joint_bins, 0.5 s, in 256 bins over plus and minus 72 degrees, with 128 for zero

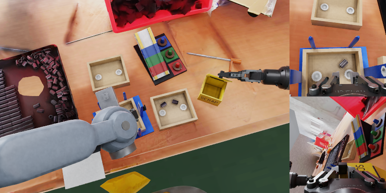R joints -4 20 -66 74 112 -19 -63, 475 -250 127, 37 92 -12, 35 -26 -90, 18. L joints 136 55 -81 -116 -158 -8 -50, 442 83 58, 34 -10 -94, 8 -99 13, 22. Camera 210 80 837, 34 -9 -94, -27 -96 0

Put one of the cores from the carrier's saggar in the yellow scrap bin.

128 128 128 128 128 128 128 0 130 121 121 144 160 199 151 58
